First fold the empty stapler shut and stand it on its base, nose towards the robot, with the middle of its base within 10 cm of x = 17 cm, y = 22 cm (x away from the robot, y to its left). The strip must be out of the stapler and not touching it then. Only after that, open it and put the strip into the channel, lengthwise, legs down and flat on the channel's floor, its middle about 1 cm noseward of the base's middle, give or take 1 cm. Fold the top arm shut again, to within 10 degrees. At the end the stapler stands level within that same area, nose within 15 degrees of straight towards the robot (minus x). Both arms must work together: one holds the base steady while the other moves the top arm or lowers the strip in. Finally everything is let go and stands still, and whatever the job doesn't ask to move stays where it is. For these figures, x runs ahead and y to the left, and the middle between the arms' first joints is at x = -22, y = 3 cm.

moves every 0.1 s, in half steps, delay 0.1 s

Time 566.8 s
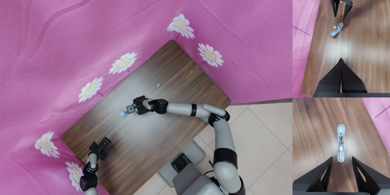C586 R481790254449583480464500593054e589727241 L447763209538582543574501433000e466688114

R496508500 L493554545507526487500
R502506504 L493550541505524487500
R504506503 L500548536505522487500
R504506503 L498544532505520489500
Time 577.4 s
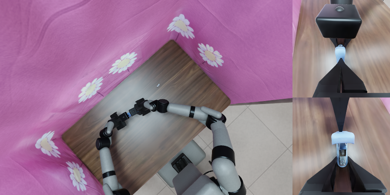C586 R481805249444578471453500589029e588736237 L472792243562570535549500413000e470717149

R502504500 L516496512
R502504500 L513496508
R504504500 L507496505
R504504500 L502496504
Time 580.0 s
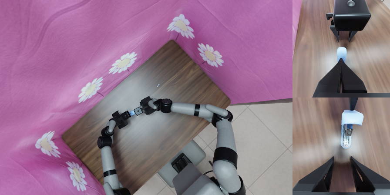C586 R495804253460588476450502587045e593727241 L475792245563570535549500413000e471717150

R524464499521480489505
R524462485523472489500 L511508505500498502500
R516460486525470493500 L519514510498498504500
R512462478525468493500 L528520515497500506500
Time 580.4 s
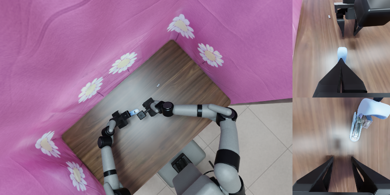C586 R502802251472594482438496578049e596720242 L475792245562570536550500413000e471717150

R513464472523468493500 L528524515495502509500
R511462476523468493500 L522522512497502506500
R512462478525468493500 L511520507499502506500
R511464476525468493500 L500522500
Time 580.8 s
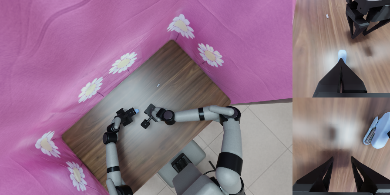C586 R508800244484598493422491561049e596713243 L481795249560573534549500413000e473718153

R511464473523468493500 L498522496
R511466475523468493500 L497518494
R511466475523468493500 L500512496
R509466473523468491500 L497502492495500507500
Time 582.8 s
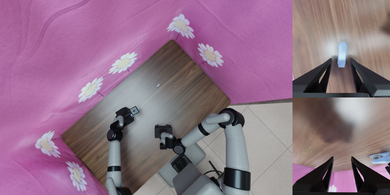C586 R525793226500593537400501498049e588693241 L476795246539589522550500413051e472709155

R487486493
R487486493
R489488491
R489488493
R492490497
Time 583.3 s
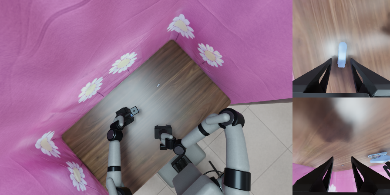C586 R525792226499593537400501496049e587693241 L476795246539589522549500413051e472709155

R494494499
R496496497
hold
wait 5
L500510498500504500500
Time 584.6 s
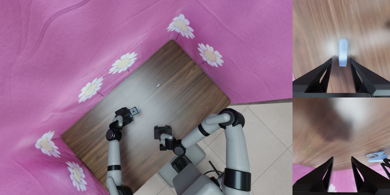C586 R524791225498593537400500496049e587692241 L474798245538590521545502411047e473710156

L505522495
L506520497
L506520499500502498500
L506520497
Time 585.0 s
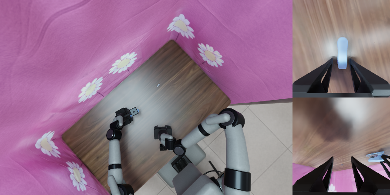C586 R524791225498593537400500496049e587692241 L475802245539590520544501410045e474713157

L506512497
L506512497
L504516500
L504518500
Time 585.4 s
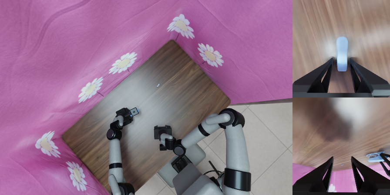C586 R524791225498593537400500496049e587692241 L475804245539590520543502410045e475714158

L506512497498500498476
L506506499500500498476
L504502500500500498488
L502502498500500498493
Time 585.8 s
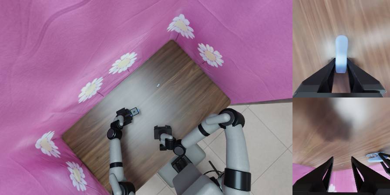C586 R524791225498593537400500496049e587692241 L475805245539590520543501410030e475715159

L502502498500498498493
L504502498500498498493
L504502500
L506502499
L504502500
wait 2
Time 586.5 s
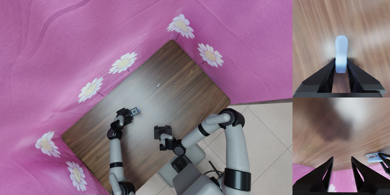C586 R524791225498593537400500496049e587692241 L475805245539590520543501410030e475716158

hold
L500490496498502500490
L499476492498504500490
L496468480500514500490
L490466469502520502490
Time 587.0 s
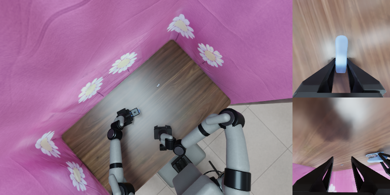C586 R524791225498593537400500496049e587692241 L476804244541590518541500409030e474715157

L486476451502528502490
L487486439500536500490
L484492435498538502490
L482494434500538504490
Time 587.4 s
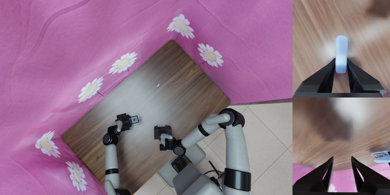C586 R524791225498593537400500496049e587692241 L476801234545589510522501402030e471712152

L484494433500540502490
L486494433500540502490
L484494433500538504490
L482496432498538504490
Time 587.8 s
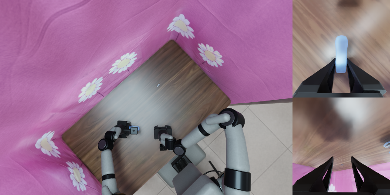C586 R524791225498593537400500496049e587693241 L474801221545589499494502400030e469710147

R489504479502494500500 L482494432498540502490
R479508458504486502500 L484494435500540502490
R471512439506478501500 L483496440500534502490
R472514433506478499500 L481496442498532502490
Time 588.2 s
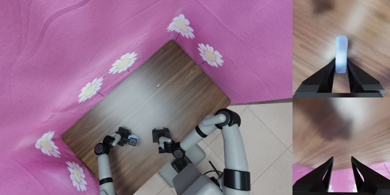C586 R520791219494592538401499489049e583694241 L473801207543589486466502406030e468710144

R473510447504482502500 L485498456498524502490
R473510447504482502500 L487498457500524502490
R475514443506480499500 L486498453500526502490
R473514439506478499500 L487496455500526502490
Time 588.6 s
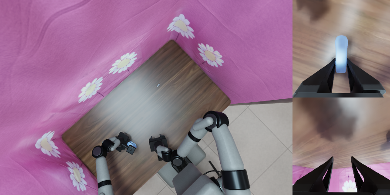C586 R515793208488591540403498475049e572697238 L471801198539590478449501414030e467709142

R470512437504478502500 L491498463500522502490
R472516437504478502500 L494502466500522502490
R472516437504480502500 L494504470500518500490
R475514441504482500500 L498508480502512500490
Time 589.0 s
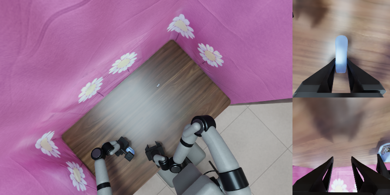C586 R508794196480589541408498460049e560700234 L469801190534590472436500423030e467709140

R478512448504484500500e463526478 L499510488502508500490
R483512456504484500500e472524481 L497510492502506500490
R491514463502488500500 L498506498
R497510478502492500500 L498502500
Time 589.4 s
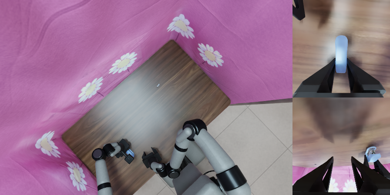C586 R503796187475588541413499450049e553704230 L469804187532590470432500426030e467710139

R496508482502494500500 L496502500
R496508484502496498500 L496504502
R496510482502494498500 L496504502
R498508484 L496504500
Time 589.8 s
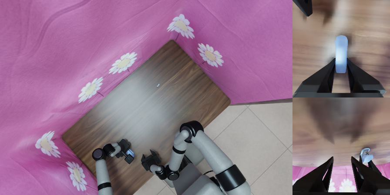C586 R502796183473587541416499446049e550705228 L469805186532590470432500426030e467711139

R499508488502496500500 L496502502
R501508490 L496502502
R501508490500496498500 L496504500
R499508490 L496504500
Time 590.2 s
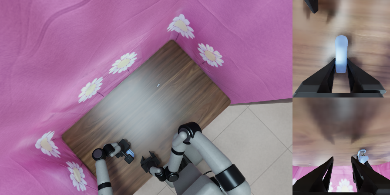C586 R501797181472587541417499444049e548706226 L469805186532590470432500427030e467711139

R499506492500498500500 L498506500
R499506494 L498506498
R502504496 L498506498
R502506500 L498506498
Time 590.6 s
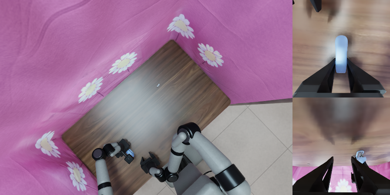C586 R500797180471587540418499443049e547706226 L469805187532590471432501427030e467711139

R502506500 L498506498
R504506500 L498506496
R504504500 L498506496
L498506496
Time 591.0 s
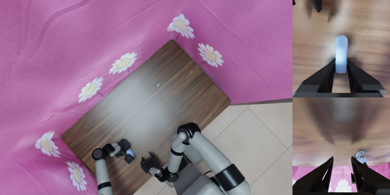C586 R501798180471587540418500443049e547707226 L469805187532590471432501427030e467712139

L498504496
L498504496
L498504496
L498504498
L498504498
L500504496
L500504496
L498504498
R489504491502496500500 L498504498498502500514
R478506485502490500500 L500504498498502500513
R465510474502484502500 L503498494498502498510
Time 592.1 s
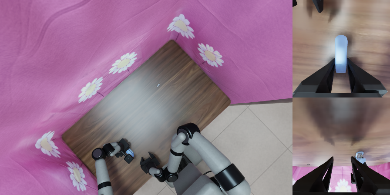C586 R499798179471587541419500441049e546707225 L469806187532590471432501427036e467712140

R460510469500484502500 L503486496498500498500
R469504474498488502500 L504488498
R473502475498490502500 L504486498498502498500
R476506481500490500500 L502482500498502496500
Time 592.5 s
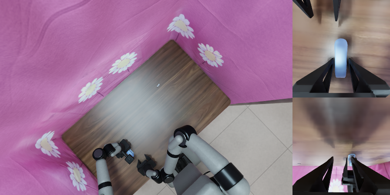C586 R494800175466586539425500434049e544709222 L470806185534589469432500427041e467712140

R476506481500490500500 L500480500
R478502481498492502500 L498482500498500498500
R484502486 L498484502
R486500488500496500500 L498486502
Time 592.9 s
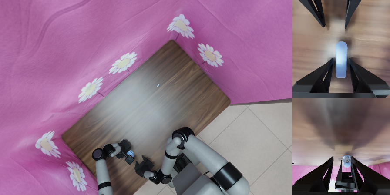C586 R490802172464585538428500430049e542710220 L471804185536588468432501427041e467711140

R486500488 L496488500
R487500490498496500500e502512502 L498486500500502498500
R489500491e504512503 L500486502
R491500493500496500500 L498486502
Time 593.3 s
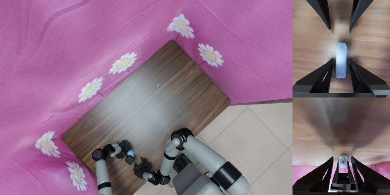C586 R488802170462585536431500428049e541711219 L472804184536587467432501427041e467710140

R490502499 L498486500498502500500
R492500497 L496488502
R495498495 L497490504
R498498496 L495490505
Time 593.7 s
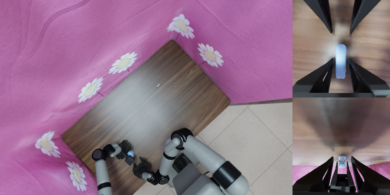C586 R487803170462585537431501427049e541712219 L472803184537587466432500427041e467710140

L497490504
L497490504
L497494504
hold
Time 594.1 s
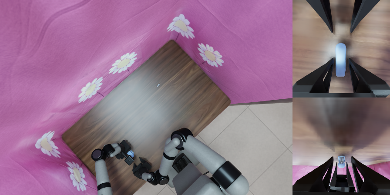C586 R486802170462585536432500427049e541712219 L471802184536587466432500427041e467709140

hold
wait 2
R491502507500500500495 L504500500500502500495
R484502518500500500495 L506500497500504500495
R474504531 L506500497500502500494
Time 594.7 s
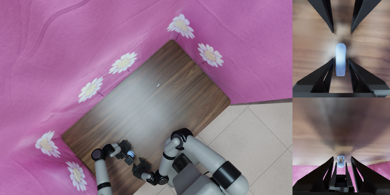C586 R485802170461585536432500427046e541712219 L471802184536587466431500427038e467709140

R472508538 L504500498
R478508533500504500500
R483508526
R487508522
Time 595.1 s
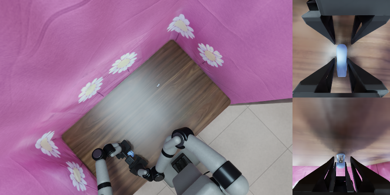C586 R480803174462585536432500427044e542712220 L472802184536587466431500428034e467709140

R487508522
R490508517
R493506511
R497508508
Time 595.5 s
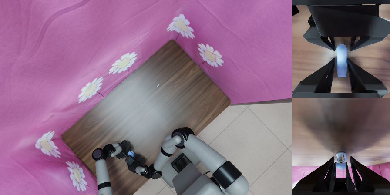C586 R477804178462585536431500427044e542712220 L472802184536587466430500428034e467709140

R497510506
R497510508
R497508504
R498508502
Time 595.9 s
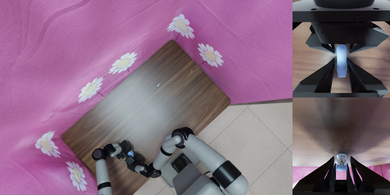C586 R477806179462585536431500427044e542713220 L472802184536587466430500428034e467709140

R500508502
R502506500500502500495
R502504500500502500495e504512502
R500504502500500500492e504510503
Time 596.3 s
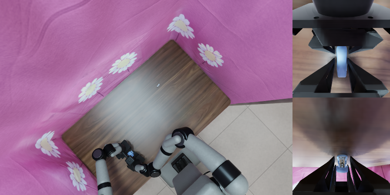C586 R476807179462585536431500428041e542713220 L472802184536587466430500428034e467709140

R500502500500500500492
R502502504500500500492
R502502504502500500492
R500500504502500500492
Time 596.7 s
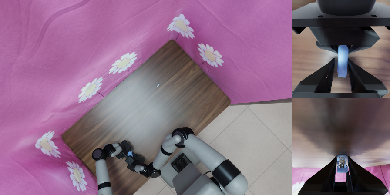C586 R476807179462585536431499428030e543714220 L472802184536587466430500428034e467709140

R500500502500500500492
R500500502500500500495
R500500502500500500495
R500500500500500500506
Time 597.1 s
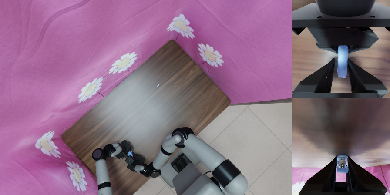C586 R476807179462585536431499428029e543714220 L472802184536587466430500428034e467709140

hold
hold
hold
L500500500500500500495
L500500500500500500495
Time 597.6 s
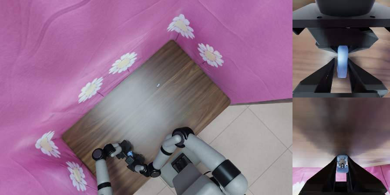C586 R476807179462585536431499428029e543714220 L472802184536587466430500428033e467709140

L500500500500500500495
L502500500500502500495
L502500500500502500495
L502500502500500498495
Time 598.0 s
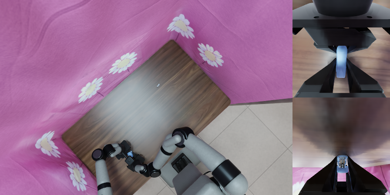C586 R476807179462585536431499428029e543714220 L472802184536587465431500428025e467709140

L502500502500500498495
L502502502500500500495
L502500502502500500495
L500500500500500500509
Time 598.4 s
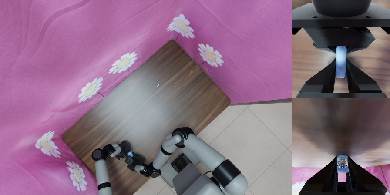C586 R476807179462585536431499428029e543714220 L472802183536587465430500428023e467709140

hold
L496492502
L497484506
L493478511502500500500
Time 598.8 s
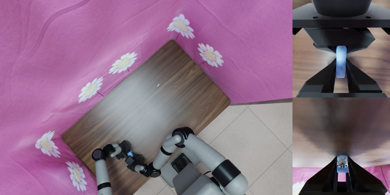C586 R476807179462585536431499428029e543714220 L472801183535587465430499428024e467709140

L488474516504500502500
L486478516506500503500
L482480520507498505500
L478482521507498507500
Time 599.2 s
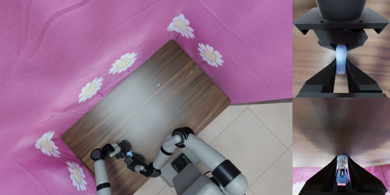C586 R476807179462585536431499428029e543714220 L470798185535587466430500429024e467707140

L477484523507498507500
L475490523507498505500
L476494521
L483500512
